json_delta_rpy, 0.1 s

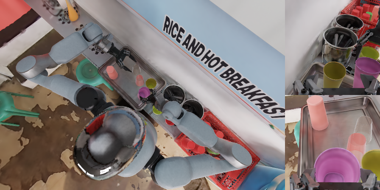R 241 123 181, 4 70 -72, 98 -15 -9, 77. L 302 275 283, 22 -79 -57, -92 -36 14, 78. Camera 67 -34 1142, 16 16 -98, 69 -73 -1

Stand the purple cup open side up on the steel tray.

{"right": {"position": {"x": -0.1, "y": 4.8, "z": -12.0}, "rotation": {"roll": -2.1, "pitch": -1.6, "yaw": 1.1}, "grip": 0.70}, "left": {"position": {"x": -0.4, "y": 7.4, "z": -4.0}, "rotation": {"roll": 2.7, "pitch": -0.7, "yaw": -0.4}, "grip": 0.77}}
